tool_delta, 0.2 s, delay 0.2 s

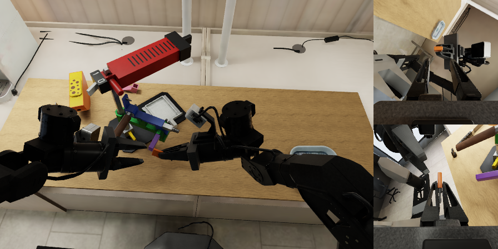R -51 527 248, -97 23 -1, 14 60 78, 6. L -104 502 237, 83 50 24, 32 -79 52, 33. Camera 774, 0 85 53, 100 0 0

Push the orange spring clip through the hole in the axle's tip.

R500500500500500500494 L515499499499485497501
